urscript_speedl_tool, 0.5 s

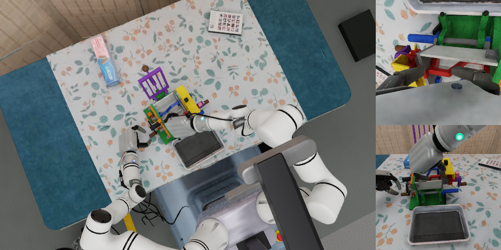R -15 1244 157, 13 89 45, -85 33 -42, 38, tips -11 67 131, -10 128 138, -17 87 81, -34 86 77, -53 91 74. L -163 1330 99, 65 74 19, -53 25 81, 33, tips -5 67 134, -4 123 142, 7 85 85, 25 87 81, 44 93 78. Camera 1385, 0 99 11, 100 0 0

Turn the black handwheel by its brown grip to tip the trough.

speedl(in_tool([0.008, -0.026, -0.069, -0.07, 0.00, 0.10]), a=5) # right
rq_move(138) # right
set_thumb([0.000, 0.000, 0.000]) # right
set_index([0.000, 0.000, 0.000]) # right
set_middle([0.000, 0.000, 0.000]) # right
set_ring([0.000, 0.000, 0.000]) # right
set_little([0.000, 0.000, 0.000]) # right
speedl(in_tool([0.000, 0.000, 0.000, 0.00, 0.00, 0.00]), a=5) # left
rq_move(172) # left
set_thumb([0.000, 0.000, 0.000]) # left
set_index([0.000, 0.000, 0.000]) # left
set_middle([0.000, 0.000, 0.000]) # left
set_ring([0.000, 0.000, 0.000]) # left
set_little([0.000, 0.000, 0.000]) # left
